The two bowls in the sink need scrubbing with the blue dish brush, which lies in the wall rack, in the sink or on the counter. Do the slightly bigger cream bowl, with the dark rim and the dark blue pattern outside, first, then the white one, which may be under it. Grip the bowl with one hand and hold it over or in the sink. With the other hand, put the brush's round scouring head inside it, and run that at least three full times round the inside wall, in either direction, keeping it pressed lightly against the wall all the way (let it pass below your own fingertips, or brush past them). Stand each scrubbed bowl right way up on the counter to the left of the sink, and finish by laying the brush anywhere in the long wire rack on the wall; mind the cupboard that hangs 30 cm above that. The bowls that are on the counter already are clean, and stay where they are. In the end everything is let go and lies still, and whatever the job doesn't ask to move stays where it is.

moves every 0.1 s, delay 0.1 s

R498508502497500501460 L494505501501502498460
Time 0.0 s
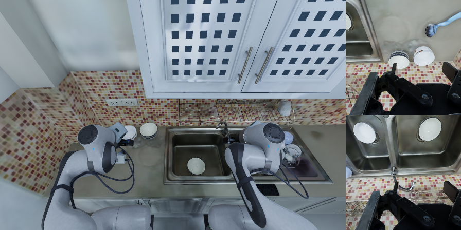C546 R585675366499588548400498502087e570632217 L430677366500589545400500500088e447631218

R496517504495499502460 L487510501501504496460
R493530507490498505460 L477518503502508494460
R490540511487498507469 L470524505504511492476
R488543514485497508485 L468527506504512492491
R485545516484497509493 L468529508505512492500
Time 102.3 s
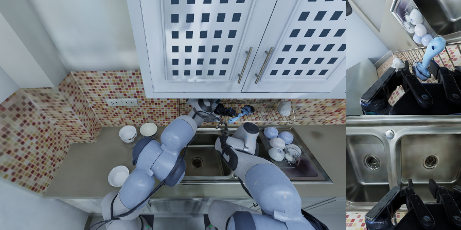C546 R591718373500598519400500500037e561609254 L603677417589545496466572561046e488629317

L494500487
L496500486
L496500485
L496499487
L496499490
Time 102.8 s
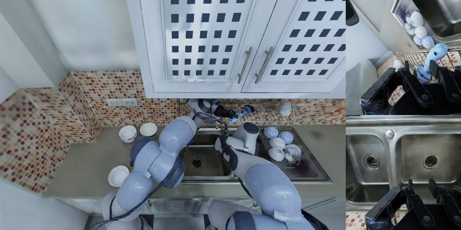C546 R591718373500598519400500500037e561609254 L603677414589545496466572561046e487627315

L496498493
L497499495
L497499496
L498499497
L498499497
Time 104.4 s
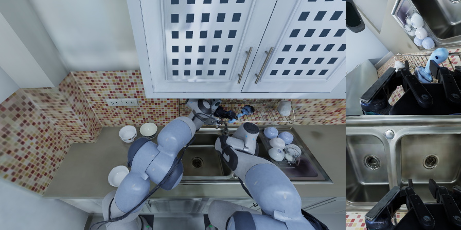C546 R591718373500598519400500500037e561609254 L601677412589546496466571561046e484624313

L459495491
L455495490
L451495489
L449496488
L449497488
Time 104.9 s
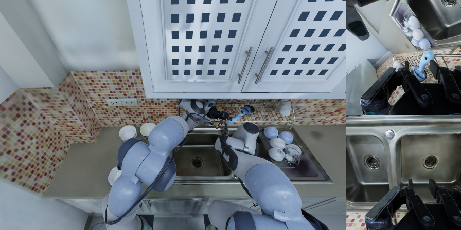C546 R591718373500598519400500500037e561609254 L588677410588547498464570561046e477618309

L448497487
L447497487
L448496488498502498500
L448496488499502498500
L448495488
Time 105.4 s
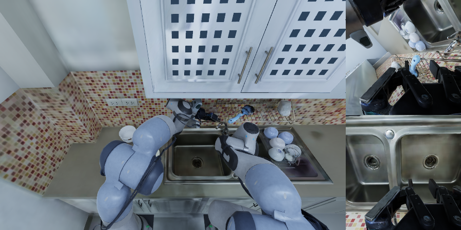C546 R591718373500598519400500500037e561609254 L569677407588547498464570561046e466612304

L449495488
L449494488499502498500
L449494489498501498500
L449494490499501498500
L453493490499501497500
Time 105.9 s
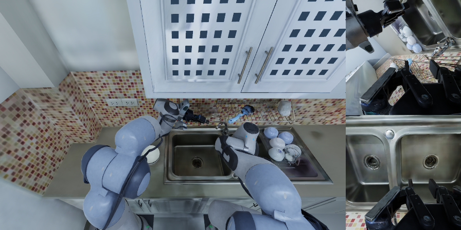C546 R591718373500598519400500500037e561609254 L550678404588548498463570561046e456609299

L459493491499501497500
L466493492499502497500
L473493494
L478493495
L483494497
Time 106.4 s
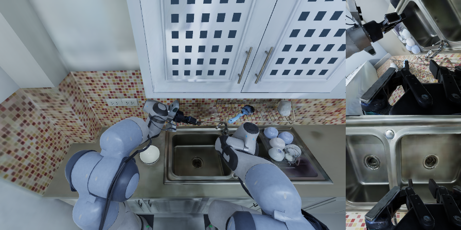C546 R591718373500598519400500500037e561609254 L539678402588547497464571561046e450607296

L485493498
L485493498
L485493498
L485492498
L485492498
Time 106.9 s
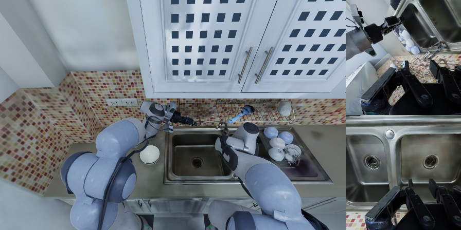C546 R591718373500598519400500500037e561609254 L536678401588547497464571561046e448607295

L487492499
L490492499
L492492500
L494492500
L494492500
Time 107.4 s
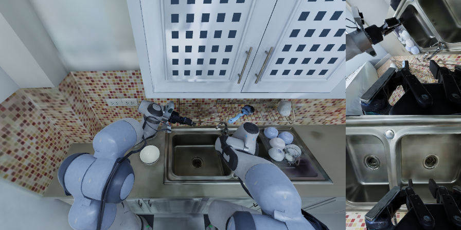C546 R591718373500598519400500500037e561609254 L534678401588547497465571561046e446607294

L494492500
L495493501
L497495501
L499497501
hold
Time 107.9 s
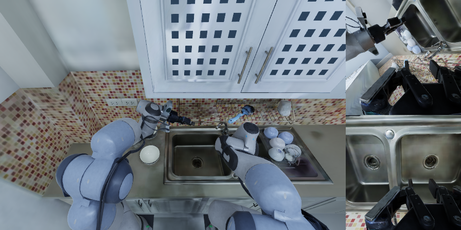C546 R591718373500598519400500500037e561609254 L532676400589545496466572561046e446607294

hold
L501501501
L501501501
L501501501
L501501502
L501501502
L501501502
L501501501
L501501501
L501501501
L501501501
L501501501
L501501501
L501501501
L501501501
L501502501
L501502501
L501502501
hold
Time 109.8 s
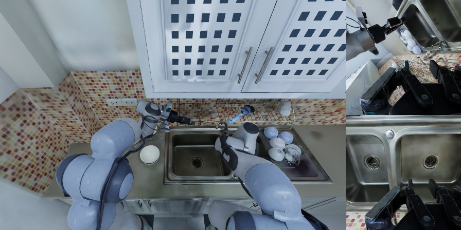C546 R591718373500598519400500500037e561609254 L532676401589545496466572561046e446607294

done
